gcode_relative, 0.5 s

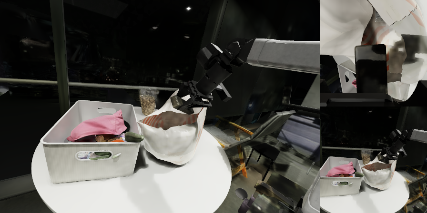R 426 60 294, 56 1 -83, -81 20 -55, 48. Camera 88 404 415, 76 -58 -30, -55 -81 18

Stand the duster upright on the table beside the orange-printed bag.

G91 G1 X-69.0 Y-61.5 Z10.5 A26.0 B12.0 C0.7 S4.9
